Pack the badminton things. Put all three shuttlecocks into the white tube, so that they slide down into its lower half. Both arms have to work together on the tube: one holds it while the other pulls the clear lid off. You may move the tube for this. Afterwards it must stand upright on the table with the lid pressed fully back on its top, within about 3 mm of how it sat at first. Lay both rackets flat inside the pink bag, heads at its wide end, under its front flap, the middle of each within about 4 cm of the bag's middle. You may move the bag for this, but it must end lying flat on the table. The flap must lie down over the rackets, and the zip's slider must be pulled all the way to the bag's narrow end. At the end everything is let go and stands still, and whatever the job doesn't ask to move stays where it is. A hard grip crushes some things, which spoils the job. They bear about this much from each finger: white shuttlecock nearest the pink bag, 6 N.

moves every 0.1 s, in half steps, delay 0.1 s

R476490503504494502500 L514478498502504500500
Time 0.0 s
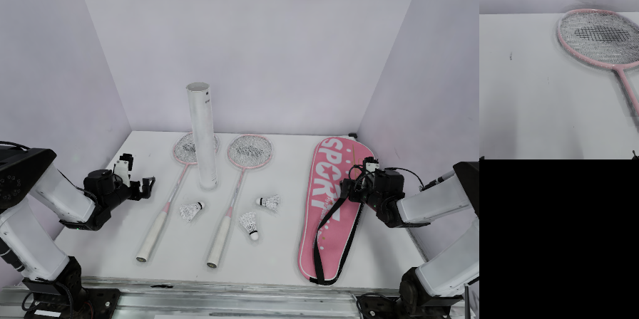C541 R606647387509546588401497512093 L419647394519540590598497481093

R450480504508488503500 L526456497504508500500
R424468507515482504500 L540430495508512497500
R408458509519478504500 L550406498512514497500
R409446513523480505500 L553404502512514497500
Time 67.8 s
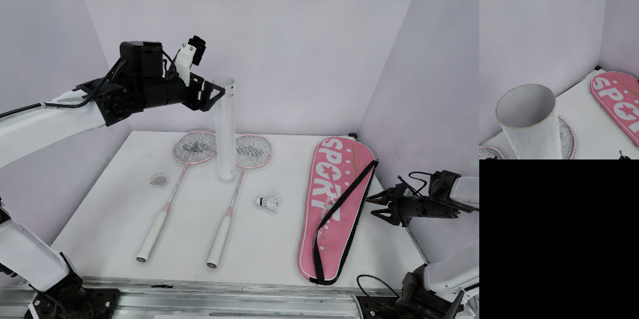C541 R608648362449567554451426546045 L490564390566529570571509430077

L542586445494530537500
L544592448495532539500
L541592455494530537500
L546606460490534537500
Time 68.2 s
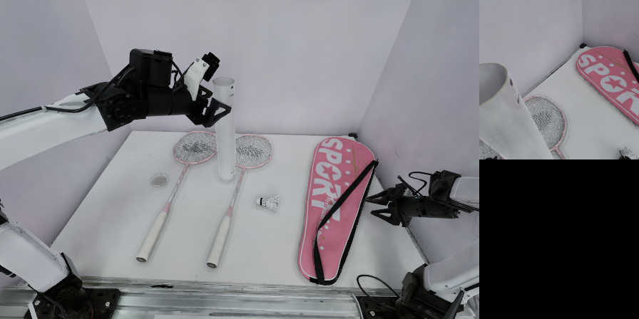C541 R608648362449567554451426546045 L494571382569539561560518422077

L549620468488534538500
L549624476486534538500
L556638481484534538495
L556640483484536536495
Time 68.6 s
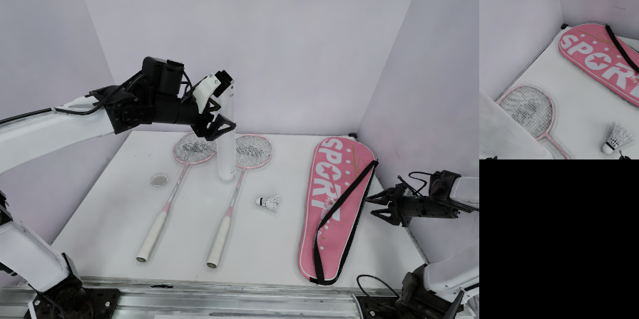C541 R608648362449567554451426546045 L498582378569550551547522415076

L555630485486536532495
L555622487485538530495
L555618489485538528495
L557612491485538526495
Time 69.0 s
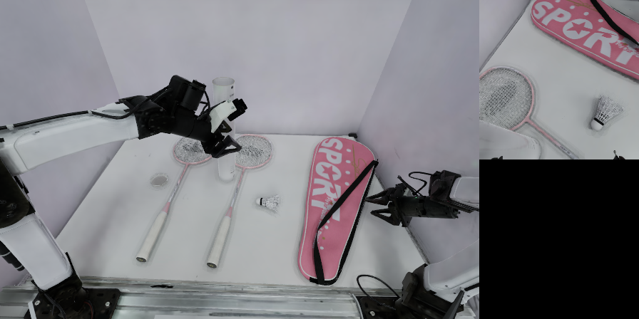C541 R608648362449567554451426546045 L504599377567563538533521408068

L545584489490532519495
L543586487488532520495
L544588485488534520495
L553598488487536522495
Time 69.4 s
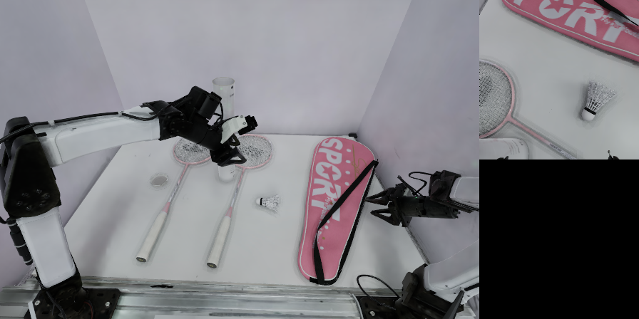C541 R608648362449567554451426546045 L507608377565570529523519405063

L542592485486530520495
L538602481485532522495
L536602480483532522495
L544604485483536522495
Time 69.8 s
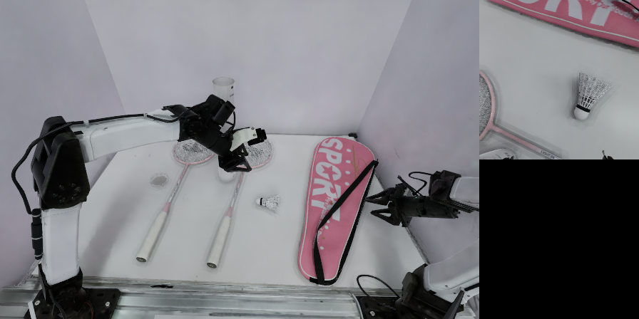C541 R608648362449567554451426546045 L513620378561577519510516402055

L536594482484530518495
L531604474482532520495
L527598471482532520495
L534590478484532518500
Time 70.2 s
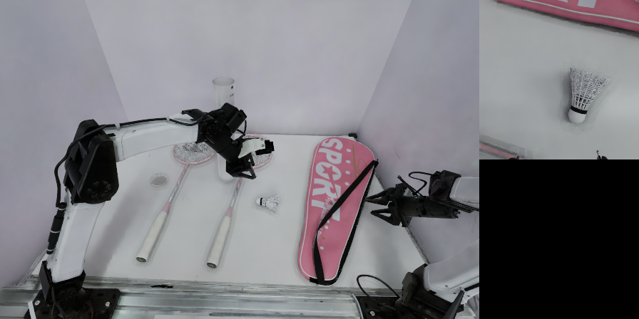C541 R608648362449567554451426546045 L517630378556583509499512401048

L529590476482530518500
L517584470482524518500
L510574469482522516500
L510564469484520514500
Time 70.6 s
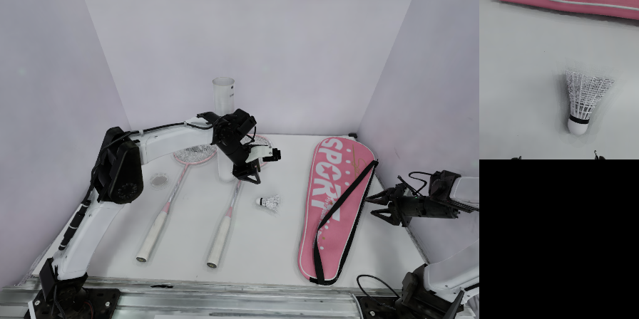C541 R608648362449567554451426546045 L520638378551586502490508401047

L513558472485520510500
L511562473485518510500
L508564469483518512500
L509562471483516510500
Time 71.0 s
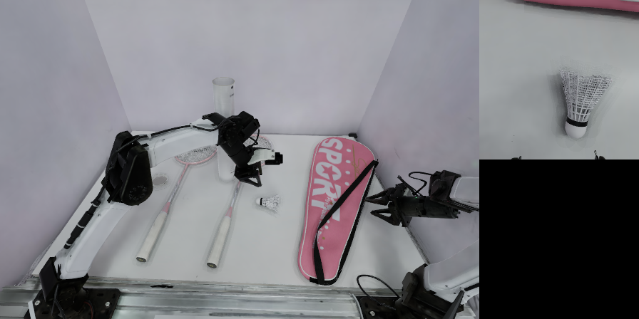C541 R608648362449567554451426546045 L522641378548588499486507401047

L511560471485516510500
L506560469485516510500
L504552469485514508500
L503548471487512508500
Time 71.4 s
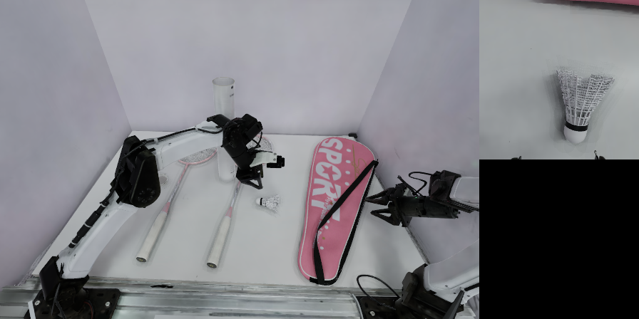C541 R608648362449567554451426546045 L523643378547588497483506402047

L501544472487512506500
L503540473487510506500
L505540475488510503500
L505540475488510503500
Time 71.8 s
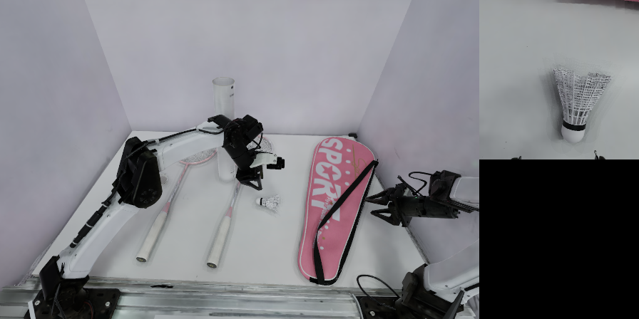C541 R608648362449567554451426546045 L523643378546589496482505402047

L503540475489510505500
L500532480491506505500
L499516488494504503500
L500496496
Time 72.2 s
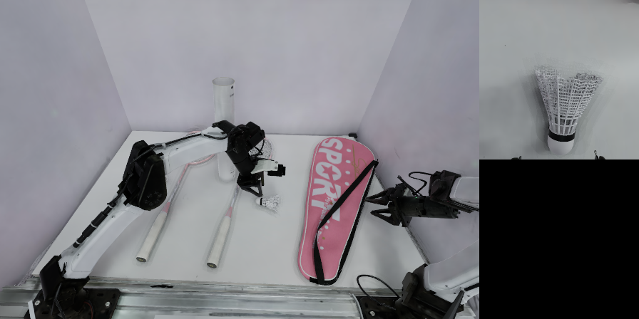C541 R608648362449567554451426546045 L523650374543590489478498402047

L500488502
L498488504
L498488504
L498490504
L498490504
L498490504
L498490504
L500490504
L500490504
L514504514507498493500
L525516525512498486500
L520542518509500489500
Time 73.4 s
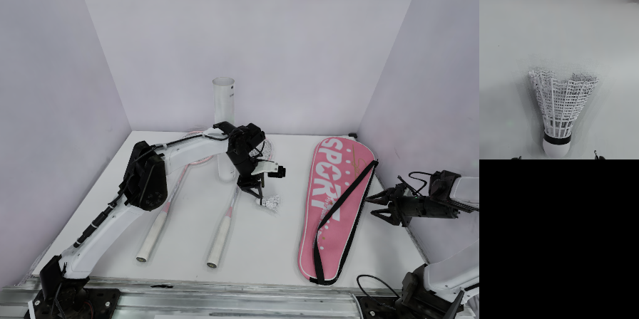C541 R608648362449567554451426546045 L524651375544589489478499403047

L509560511503498496500
L507552505
L507540505
L502536504502498498500
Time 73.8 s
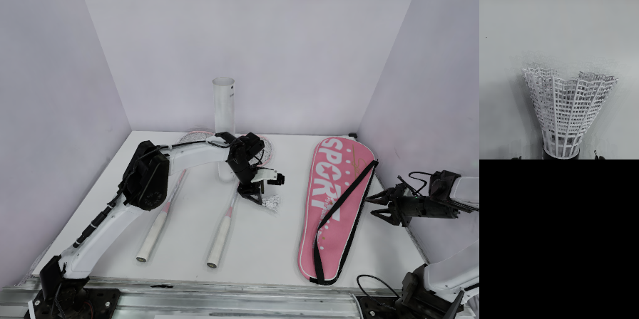C541 R608648362449567554451426546045 L523660374544589489477499403047

L498532502500498500500
L500518504500498500495
L502512502500498500495
L502512502500498500495
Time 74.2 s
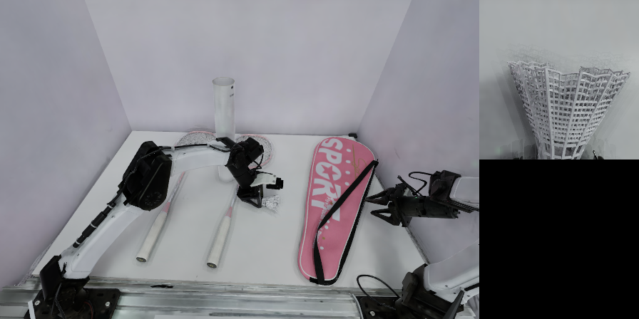C541 R608648362449567554451426546045 L523663374544589489477499403043

L502512502500498500495
L500512502500498500495
L500512502500498500495
L500512502500498500495
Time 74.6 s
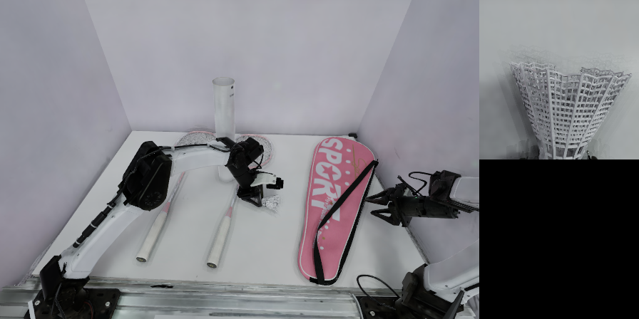C541 R608648362449567554451426546045 L523663374544589489477499403037

L500508500500500502495
L500506502500500502495
L500504500500500502495
L498504502500498502495
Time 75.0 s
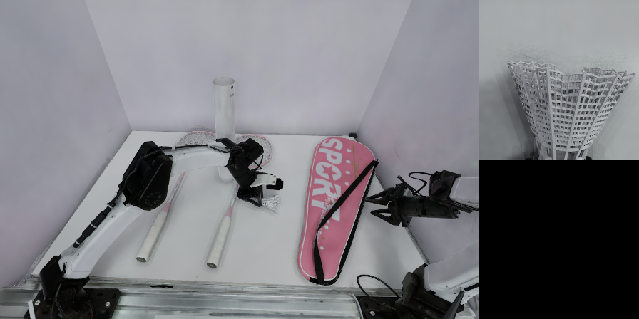C541 R608648362449567554451426546045 L523663374544589489477499403030

L498504502500498502495
L498504502500498502495
L498504502500498502495
L498504502
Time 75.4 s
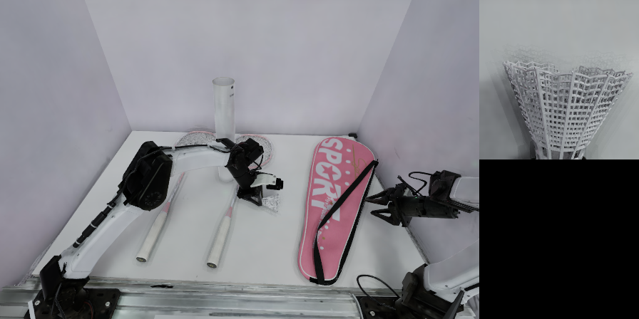C541 R608648362449567554451426546045 L523663374544589489477499403024

L498504502
L498504502
hold
L498474500
L498444500
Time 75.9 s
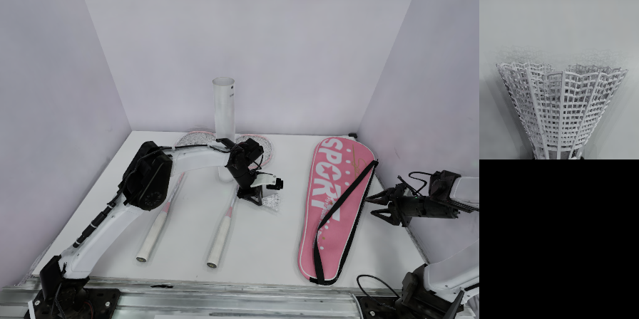C541 R608648362449567554451426546045 L523663374544589489478499402022

L495398489503492494500
L489366477508484485500
L479346458512474478500
L494356470515480476500
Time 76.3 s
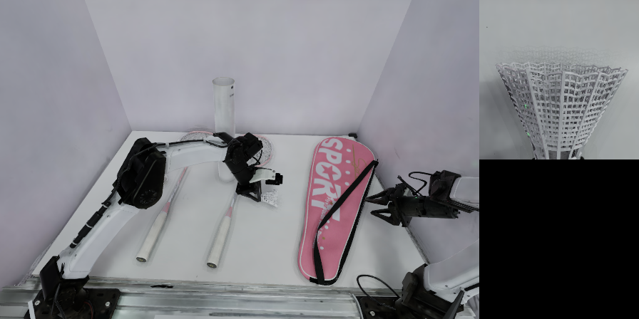C541 R608648362449567554451426546045 L519654372543590492485498401022

L511340473524476465500
L511348476526472463500
L490366465522464465500
L485348476524460461500
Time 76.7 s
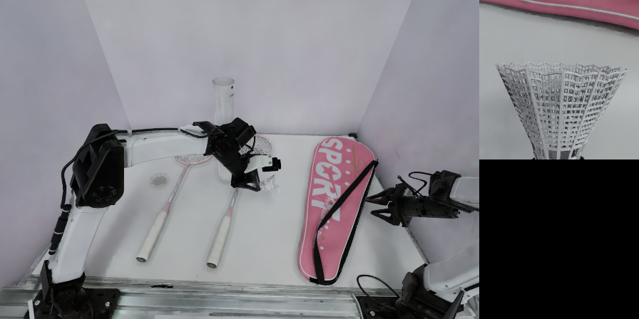C541 R608648362449567554451426546045 L518634366554584506497509400022

L485330492525458453500
L476330515524456451500
L465344530522456451500
L455362548519458453500
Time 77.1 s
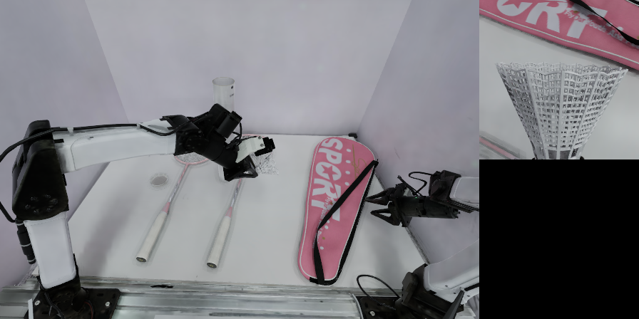C541 R608648362449567554451426546045 L515610365566570527519519404022

L447372559517460454500
L440374572514460452500
L433372579516458450500
L431368577516460450500
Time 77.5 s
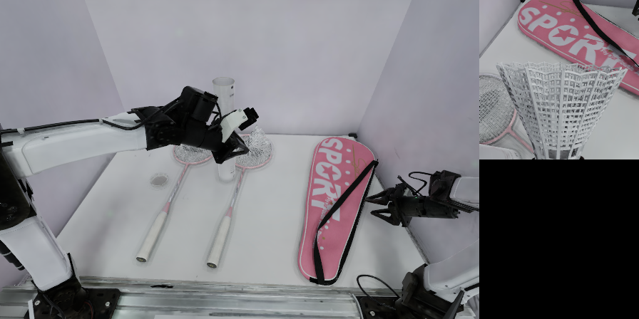C541 R608648362449567554451426546045 L507594374571555544541518411022

L432366573518462449500
L432364571518462449500
L430364569518462449500
L428364569518464449500
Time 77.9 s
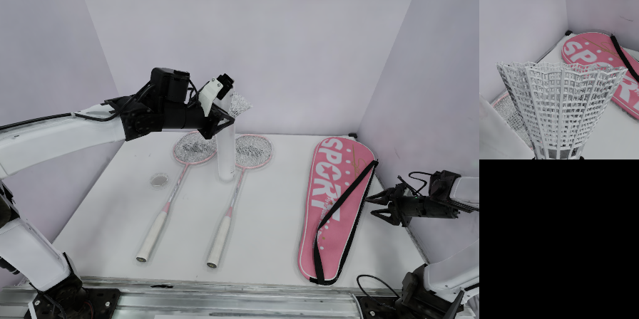C541 R608648362449567554451426546045 L497578386570538560561513421022

L426360569518464449500
L451368574519468453500
L477370577521474459500
L499384579520480463500
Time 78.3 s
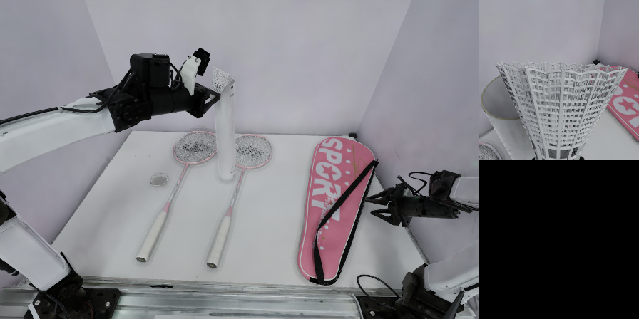C541 R608648362449567554451426546045 L489563397565523573574504433022

L507432562513486476500
L515472559507490487500
L520482550507494491500
L524472547509496491500
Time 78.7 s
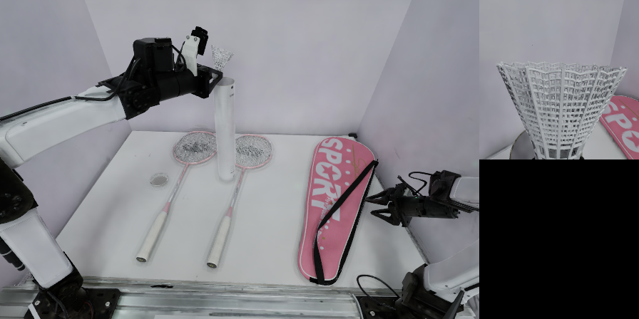C541 R608648362449567554451426546045 L492558406563517576577500436022

L521476544509496493500
L516478536507496493500
L507476525507496493500
L500484516507498495500
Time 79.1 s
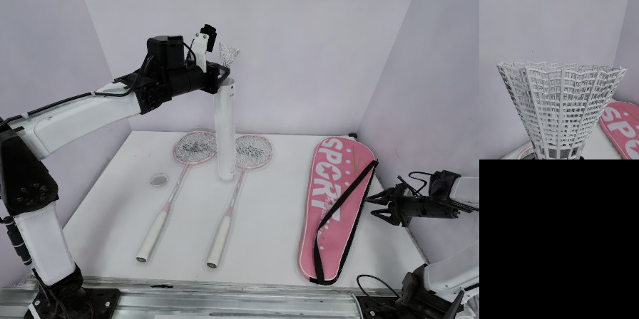C541 R608648362449567554451426546045 L496558411563515576577499437022

L497492512507498495500
L497496512507498495500
L497502512507498495500
L500510514507498495500
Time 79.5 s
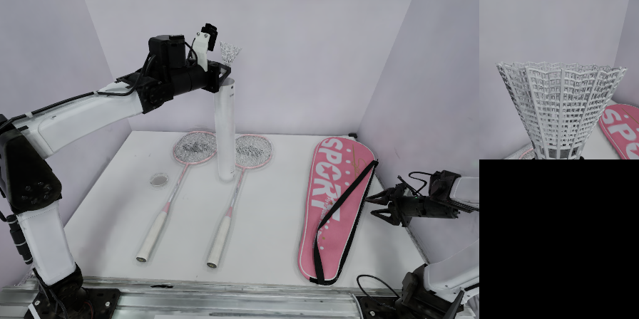C541 R608648362449567554451426546045 L497557411563514577577499437022

L500518514506498497500
L498512514506496497500
L497504512506496497500
L497500510506498497500
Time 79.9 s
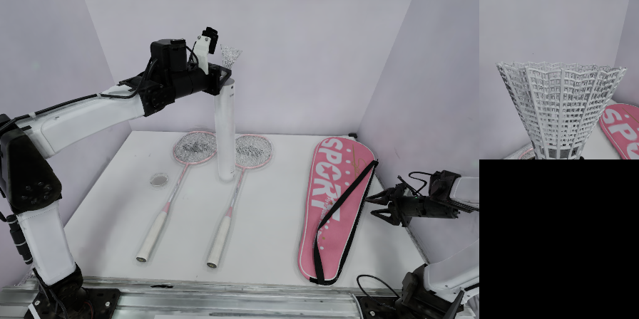C541 R608648362449567554451426546045 L497559412563514577577499437022

L497502510506498497500
L497502510506498497500
L497502510506498497500
L497502510
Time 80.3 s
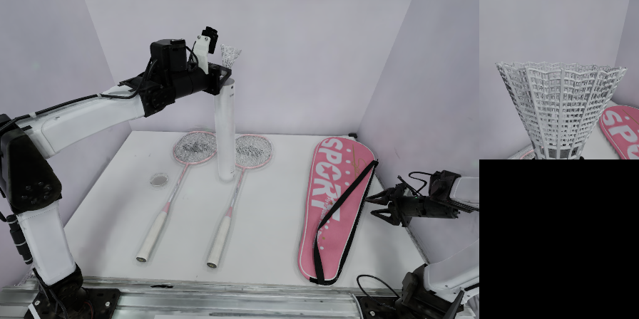C541 R608648362449567554451426546045 L497559412563513577578499437022

L499500508
L500500504
hold
L500504500
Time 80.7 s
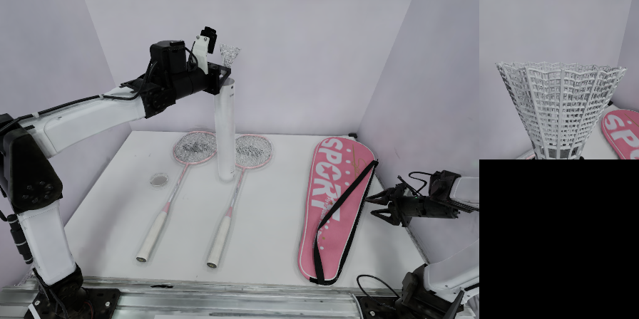C541 R608648362449567554451426546045 L496559413562511577578499437022

hold
hold
hold
L500502500498500502540
L500502500498500502540
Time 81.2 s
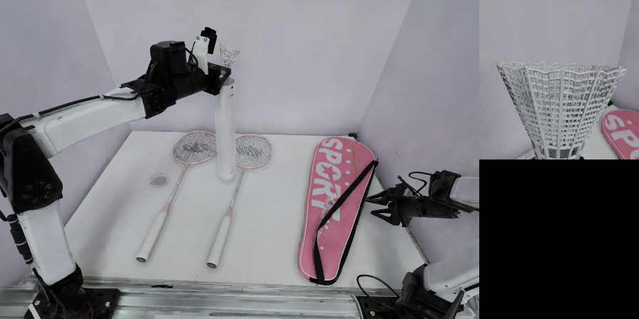C541 R608648362449567554451426546045 L496559413562511577578499437036

L500502500498500502540
L500502500498500502517
L500502500498500502510
hold
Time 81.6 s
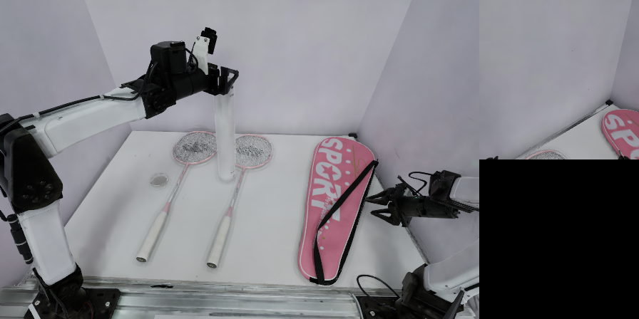C541 R608648362449567554451426546045 L497559413562511577578499437077

hold
L500494498
L500492498
L483484476
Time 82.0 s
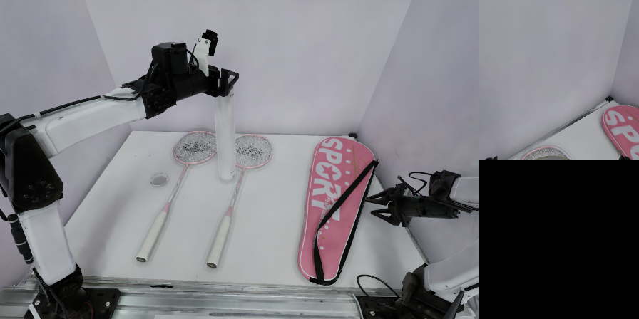C541 R608648362449567554451426546045 L497561413562513577578499437077

L464478456
L446484434502500498510
L428480418504498498510
L419470413505498495507
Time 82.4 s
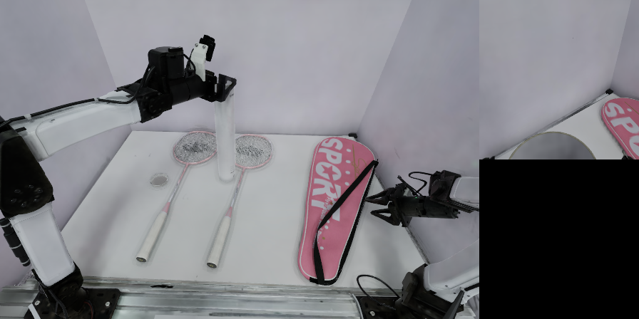C541 R608648362449567554451426546045 L493564409562517577578499437084

L422490437505498495500
L429522460503496496500
L439556479500496498500
L462552486
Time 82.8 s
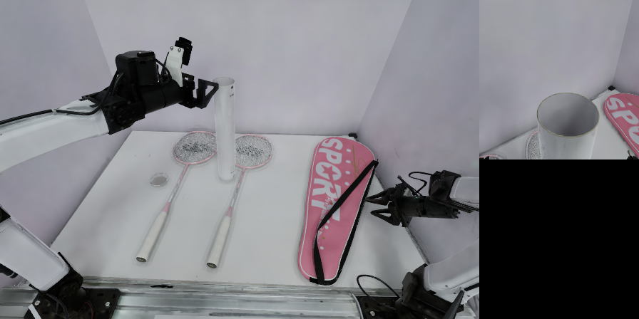C541 R608648362449567554451426546045 L479566401559517579581499441087

L466546486502500498500
L461534480505502495500
L451538478505502495500
L461520478507502493500
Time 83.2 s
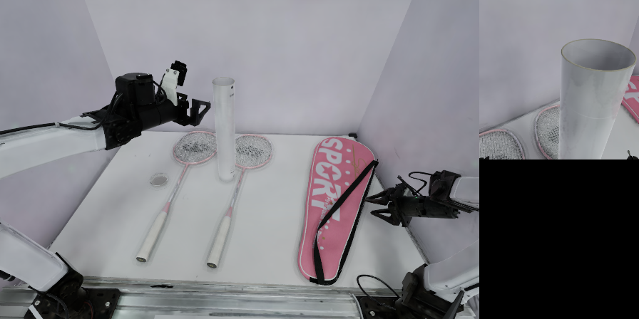C541 R608648362449567554451426546045 L473580400555523580582499443087

L465522480507504493500
L467530480507504495500
L457548479505504495500
L466532482506504497500
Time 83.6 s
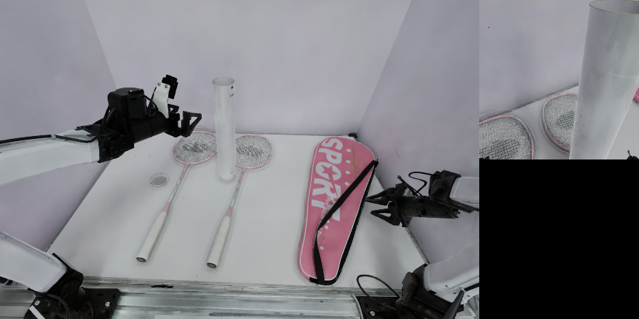C541 R608648362449567554451426546045 L466588400553525581584499445087

L467530480507504495500
L469528480507504495500
L459544477505504495500
L468532482506504497500
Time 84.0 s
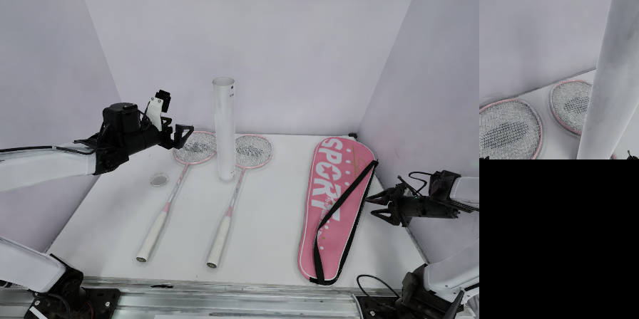C541 R608648362449567554451426546045 L459598399552528581585498447087

L470532482508504497500
L470534482508504497500
L461548478506504497500
L470534482506504497500
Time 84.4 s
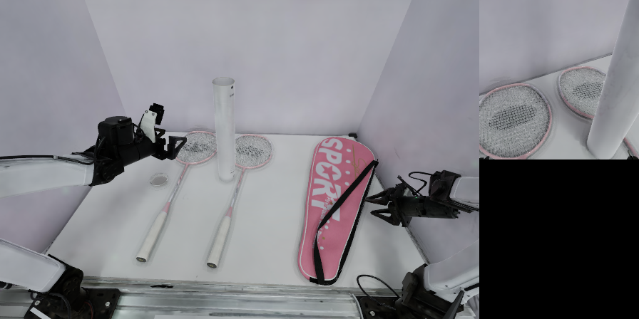C541 R608648362449567554451426546045 L454606398550530581586499448087

L472532481508504497500
L472534483508506497500
L462554482506504497500
L470544483504504498500
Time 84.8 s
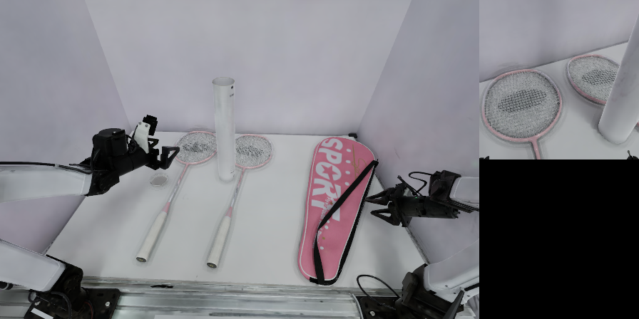C541 R608648362449567554451426546045 L445616397547531582587499451087

L476550485504506500500
L476552483504506500500
L464564484502506500500
L472554483
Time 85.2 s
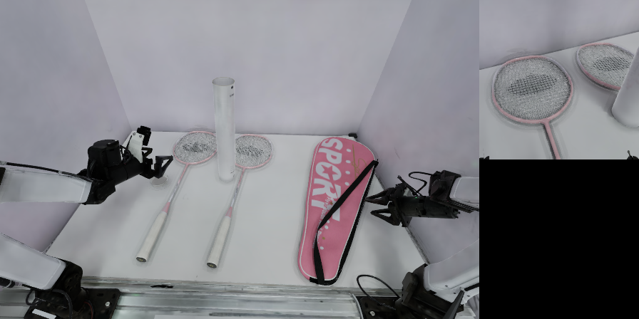C541 R608648362449567554451426546045 L440624396546533582588499452087

L474550483504506500500
L476548483506506499500
L468560482504506500500
L474548483
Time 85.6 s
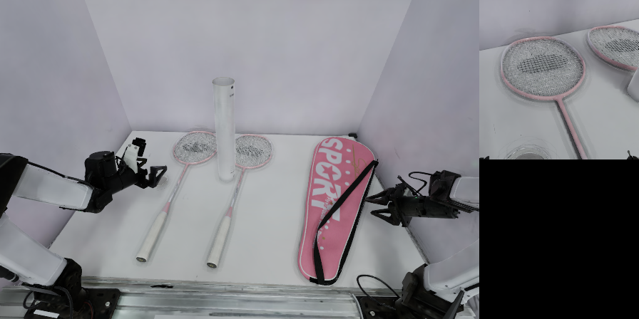C541 R608648362449567554451426546045 L432636395543537582589498454087

L476544483504506500500
L480534482508506501500
L478540483506506501500
L480542480504506502500
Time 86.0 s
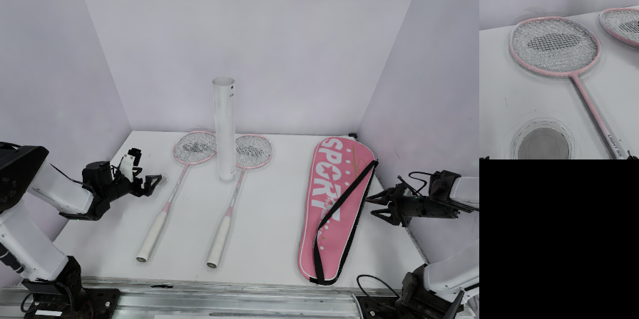C541 R608648362449567554451426546045 L426646395541540582590498456087

L488522483506508499500
L494512485508508499500
L498508484508508499500
L500510484506508497500
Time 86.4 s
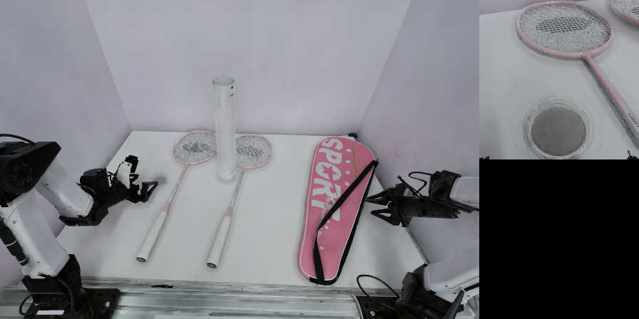C541 R608648362449567554451426546045 L422651395540540582590499456087

L500512482504508498500
L500510482504506498500
L500508482504506498500
L502510482502506498500
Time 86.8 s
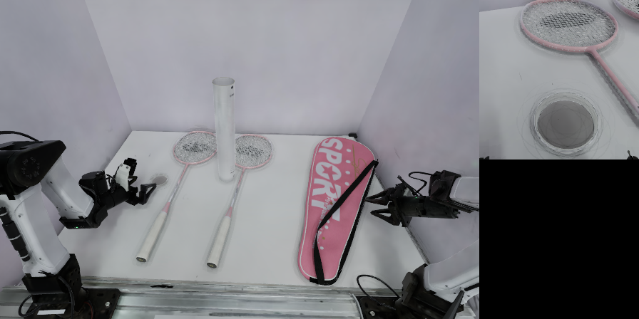C541 R608648362449567554451426546045 L421653394540540582590499457087

L502510482502508498500
L506504481502508498500
L508500483504508498500
L512496482504508498500
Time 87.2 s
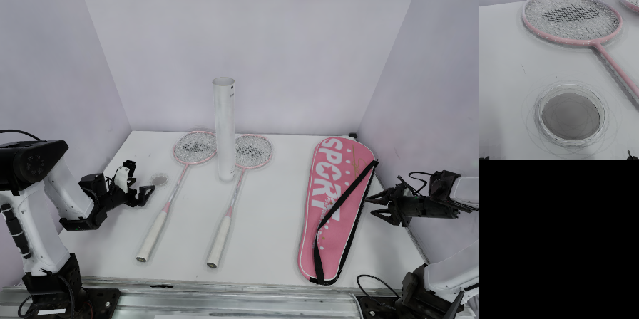C541 R608648362449567554451426546045 L419655394540540582590499457087

L512496482504506498500
L512498482502506498500
L510500483502506498500
L510500485500506498500
